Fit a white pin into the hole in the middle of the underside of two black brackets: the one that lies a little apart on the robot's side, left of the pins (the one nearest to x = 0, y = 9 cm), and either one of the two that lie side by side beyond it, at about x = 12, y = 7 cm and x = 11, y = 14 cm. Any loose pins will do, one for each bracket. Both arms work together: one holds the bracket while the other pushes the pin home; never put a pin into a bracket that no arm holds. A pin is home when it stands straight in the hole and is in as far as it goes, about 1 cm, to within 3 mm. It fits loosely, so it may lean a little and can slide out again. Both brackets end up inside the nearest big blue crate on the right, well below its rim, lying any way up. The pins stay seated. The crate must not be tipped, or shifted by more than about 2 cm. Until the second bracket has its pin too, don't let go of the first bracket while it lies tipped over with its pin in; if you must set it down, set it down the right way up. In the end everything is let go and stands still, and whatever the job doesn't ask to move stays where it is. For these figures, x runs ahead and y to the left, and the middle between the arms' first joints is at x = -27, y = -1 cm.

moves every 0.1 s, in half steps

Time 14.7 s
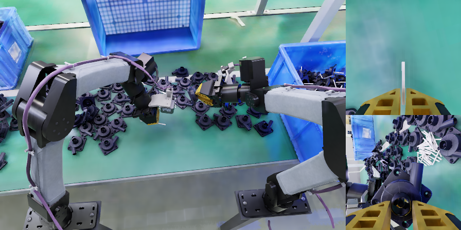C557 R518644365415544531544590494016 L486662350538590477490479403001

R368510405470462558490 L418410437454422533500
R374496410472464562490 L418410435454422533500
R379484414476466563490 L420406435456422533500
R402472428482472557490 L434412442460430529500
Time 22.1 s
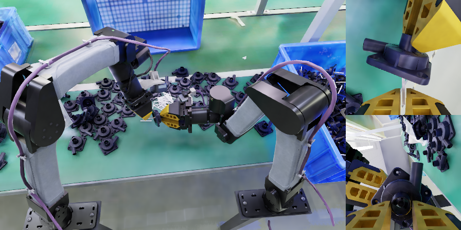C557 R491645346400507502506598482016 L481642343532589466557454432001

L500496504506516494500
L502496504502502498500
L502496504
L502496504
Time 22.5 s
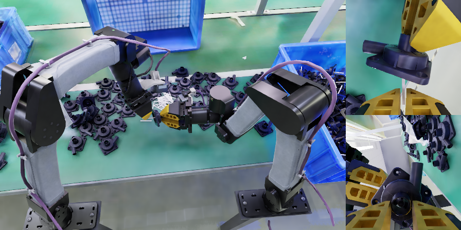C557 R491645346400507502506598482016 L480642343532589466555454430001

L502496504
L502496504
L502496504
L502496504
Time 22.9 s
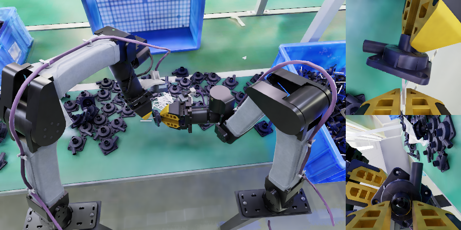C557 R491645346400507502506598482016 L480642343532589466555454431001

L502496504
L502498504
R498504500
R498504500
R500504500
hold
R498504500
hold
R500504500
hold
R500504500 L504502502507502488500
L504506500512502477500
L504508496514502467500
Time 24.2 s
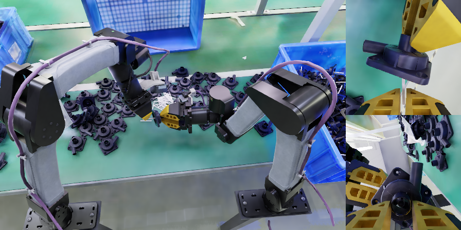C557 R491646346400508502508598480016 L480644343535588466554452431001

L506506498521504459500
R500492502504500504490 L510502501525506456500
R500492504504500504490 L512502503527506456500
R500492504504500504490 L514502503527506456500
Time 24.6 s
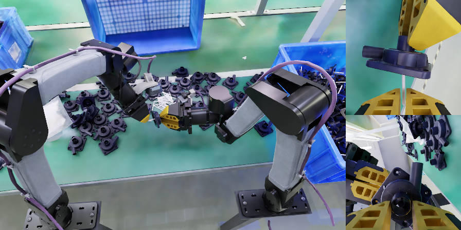C557 R491647346400508501508598480016 L480645343551582473546448428001

R500492504 L514504503527506456499
R500492504 L514502503524508465500
R500494504 L514500503518506477500
R500494504 L510496503515506487500
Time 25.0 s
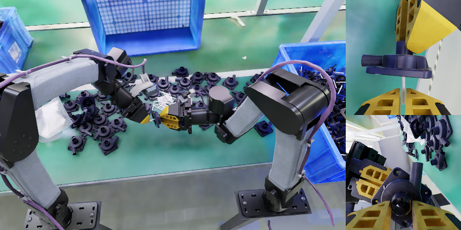C557 R491646346400508501508598480016 L481646343561576477539446425001

R500494502 L508496503515504491500
R500494502 L508496501513504491500
R500494500 L506496500513504491500
R498496500 L506498500513504491500
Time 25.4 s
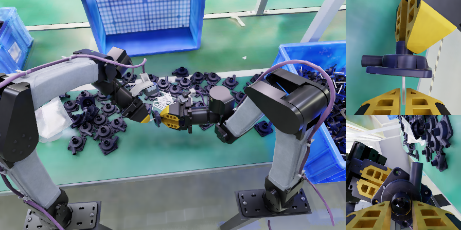C557 R491646346400507502507598481016 L482646344562575478538447425001

R498496500 L506498500513504491500
L506496500510504493500
L506498500506504494500
L506498500
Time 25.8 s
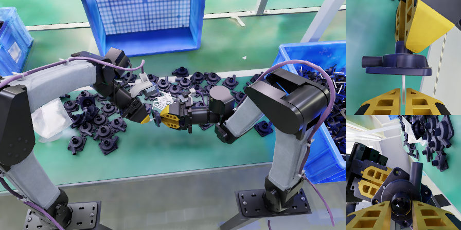C557 R491646346400507502507598481016 L482646344563575481536449422001

L506498500
L506498498
L506498500
L506498498
L506498498500502498514
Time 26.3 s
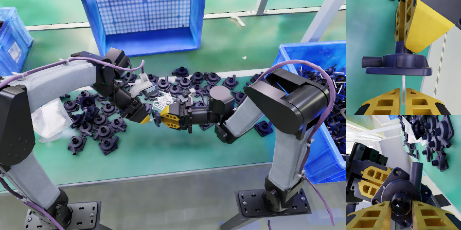C557 R491646346400507502507598481016 L482646344563575481536449422001

L506498498500502498513
L504498498500502498509
R508514501496504496490 L493506490494500506500
R508514501494504496490 L493506490494500506500
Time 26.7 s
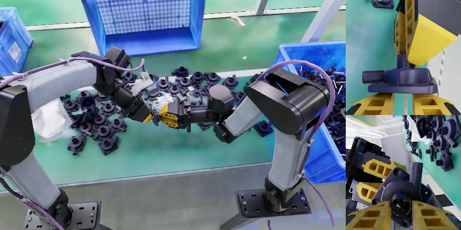C557 R490644346400505500505599484016 L483645345566573482533450420013

R506514500494504496490 L493506490494500506500
R506514500494504496490 L479498489494500506500
R506514500494504496490 L465492486494498506500
R506514500496504496490 L445482484496498506500
R506512500496502496490 L429474481494498506500
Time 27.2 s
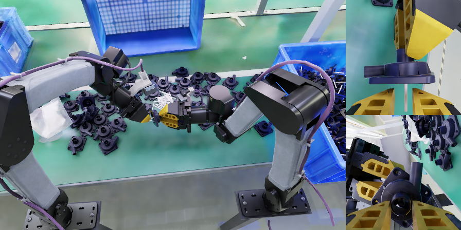C557 R490645346400505500505598483016 L481644345566573482532451419013

R506510500 L425470481494498506500
R504508502 L431474476492498505500
R502506500 L453480477492500505500
L469484480492500503500
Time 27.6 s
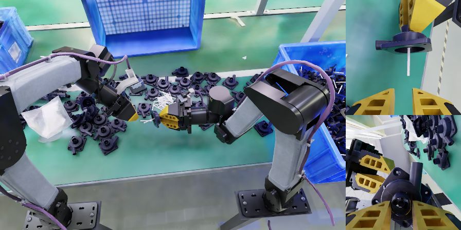C557 R490645345400506500506598481016 L473642344566573482533451419013

L481488483494500504500
L483488487494498504500
L483490489494496504500
L483490489494496504500
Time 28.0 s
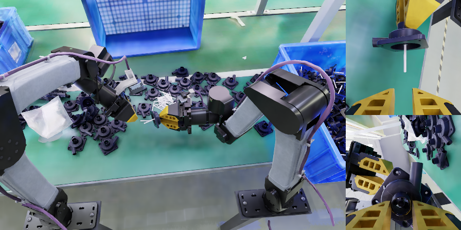C557 R490646345400507500507598481016 L472641343566573481532450419013

L487490491494496504500
L490494493
L496496498
hold
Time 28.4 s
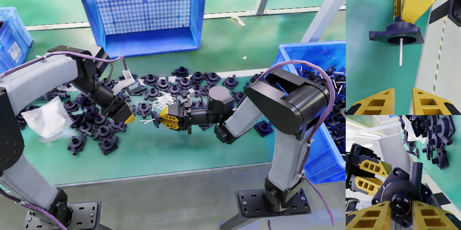C557 R490646345400507500507598481016 L471640341565573480533448421013

L498498504
L498500504
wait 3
R519488515498508500490 L474504496507498510500
R540480531496514498490 L448506491515496519500
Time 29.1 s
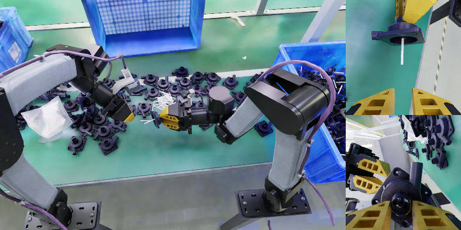C557 R491646346400508501507598481016 L470639342564574482535451420013

R575462557494526496490 L403512478528494536500
R601450577492534495490 L368522461533492548500
R619448580490538493490 L348532456534492558500
R625456576484540493490 L340536460536494564500
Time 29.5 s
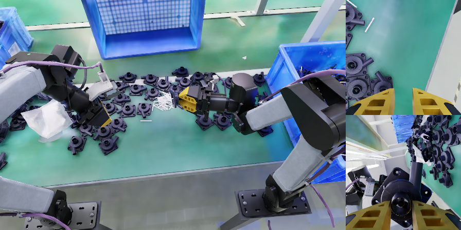C557 R508635360403508523503598480016 L451637338550587503548475416013

R628464566480540493490 L362538467528496560500
R628468560478540493490 L382538470523498552500
R631464556478542495490 L425534483510502537500
R633454559480542495490 L456532491502504524500
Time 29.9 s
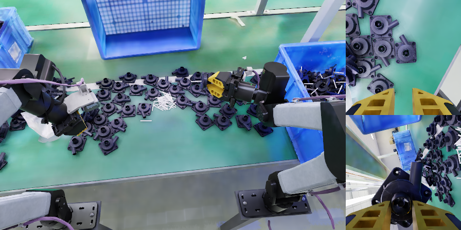C557 R528630369412513545500596473016 L436638334531594516555497416013

R635442559484544495490 L480528499499504514500
R637438557486546495490 L488526497497504510500
R641442549484548495490 L490526497497502508500
R645446547482552495490 L492524497497502508500
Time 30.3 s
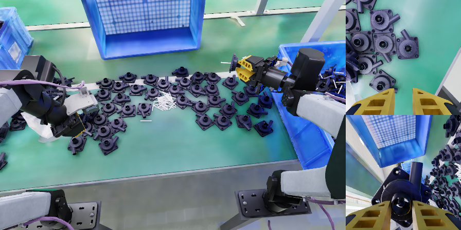C557 R554620379429518568494595468016 L434640333527595515553498415013

R652450544482554495490 L494518500
R654452540482554495490 L496510504
R658462534480554495490 L500506506
R660470530478554493490 L501504508
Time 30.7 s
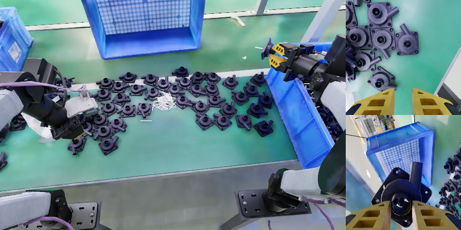C557 R579612386454526585487593465016 L433642332525596514553499415013

R665494529474554492490 L502502506
R666520529470552494490 L502502506
R665550525466550496490
R661566520466548494490
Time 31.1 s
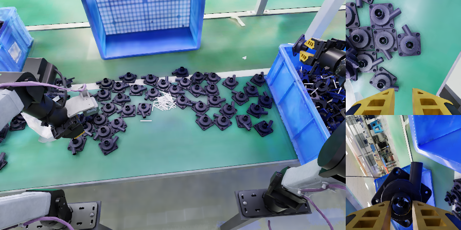C557 R605615390479538590479588457016 L433642333525596515553500415013

R653582516464544492490
R647592513466542492490
R640604511467538490490
R632612506467534490490
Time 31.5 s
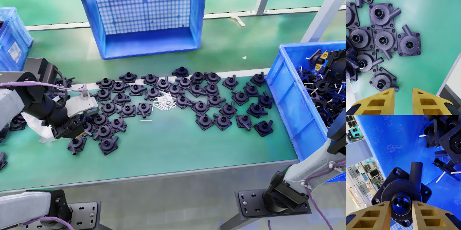C557 R626631391499555583471580447016 L433642333525596515553500415013

R614606505469528488490
R600596504471524488490
R572574505475518486490
R554560507477512486490
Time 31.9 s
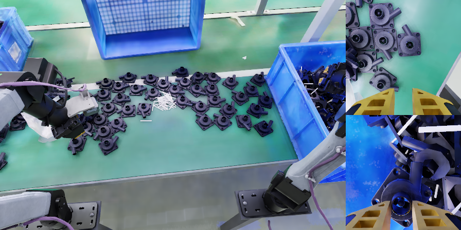C557 R637647390509568573469572438016 L433642333525596515553499415013

R538542508477508486490
R525534514475504486490
R517524513469504486490
R505522516465502488490
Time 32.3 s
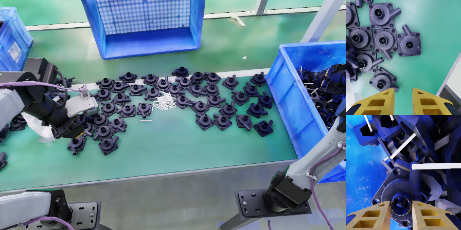C557 R641651391516575565472566431016 L433642333525596515553499415013

R501520514467500490490
R504524506470502492490
R504526498476502496490
R504524496482502499490
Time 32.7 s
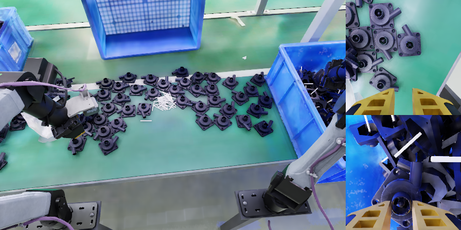C557 R641652392519580557475560424016 L433642333525596515553499415013

R504520500488502501490
R504516504492502501490
R503514508494502502490
R503514508
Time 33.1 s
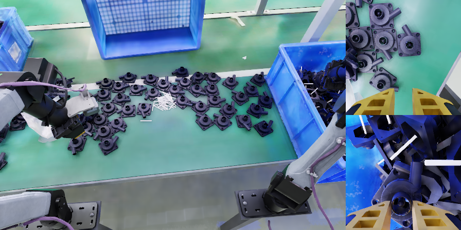C557 R642652392520581555475558423016 L433642333525596515553499415013

R502512506
R498512502
R496512498
R496512498
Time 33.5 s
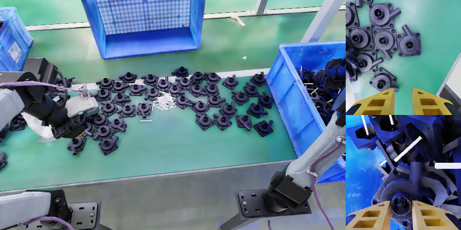C557 R642652393520582554475558422016 L433642333525596515553499415013

R496512496
R496512496
R496512496
R496512498
R496512498
R496510496
R496510496
R496510498498500502527
R496510498498500502527
R496508498498500502520
R496496500
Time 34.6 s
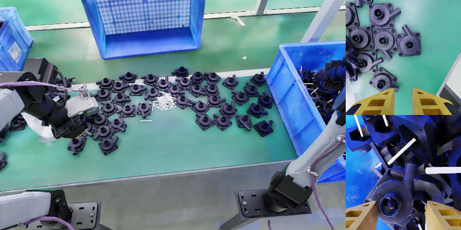C557 R642654393521583552474556421042 L433642333525596515553499415013

R494496500
R494496500
R496482496
R499468490
R503448482
R508424476
R510412475
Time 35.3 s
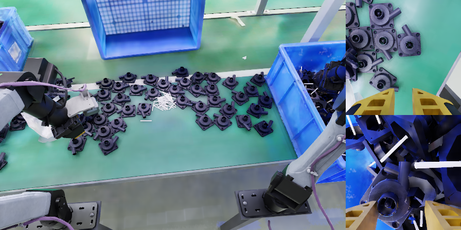C557 R641654391518586549472552419042 L433642333525596515553499415013

R511398479508498497500
R519402487513498491500
R524406496517498489500
R526412502519498485500
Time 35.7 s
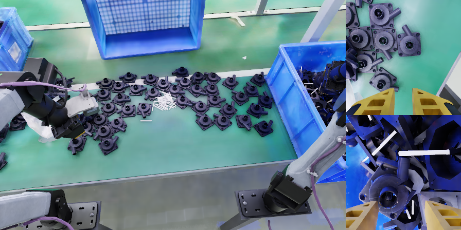C557 R639652388514588545471548417042 L433642333525596515553499415013

R526414506519498485500
R528414506519498485500
R528414506519500485500
R526420508519500485500
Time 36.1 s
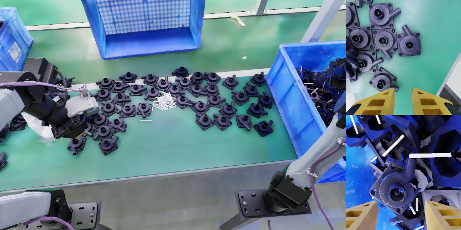C557 R640649388515587547472550418042 L433642333525596515553499415013

R517442509515500489500
R507474508508498495500
R504498506
R504508504
